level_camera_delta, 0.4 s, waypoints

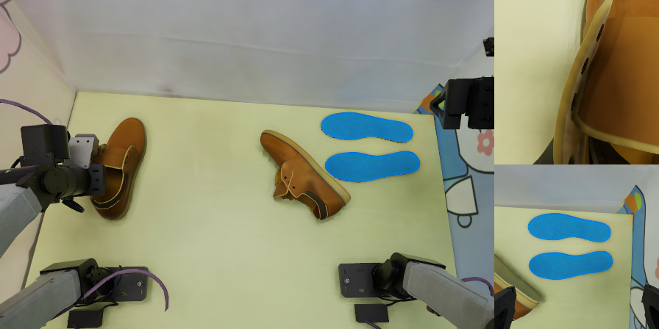R 348 414 226, 0 89 46, 100 -1 1, 90. L -352 672 172, -9 95 29, 100 8 4, 13. Camera 728, 1 96 29, 100 -1 0

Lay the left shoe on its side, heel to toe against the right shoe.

R497500497501496497500 L502499491497501499487
